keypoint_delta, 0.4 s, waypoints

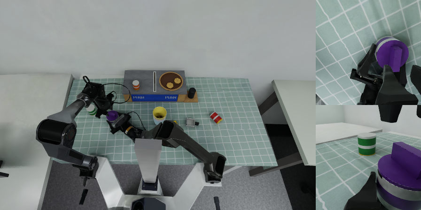R -249 890 453, -75 17 64, 65 -1 76, 68. L -258 801 447, 3 100 7, 40 -8 91, 34. Camera 914, 1 85 52, 100 -2 0

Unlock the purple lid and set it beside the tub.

R499500498525500529471500467 L507510515489505478498496484
